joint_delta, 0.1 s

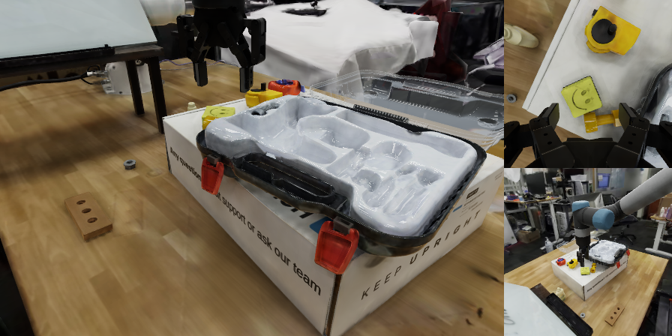R joints -195 -72 105 -123 -90 -29, 577 -18 184, 0 0 -100, 23 -97 0, 70. Camera 208 -388 331, 66 56 -51, 64 -77 -1

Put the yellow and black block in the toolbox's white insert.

R508508508487497325499
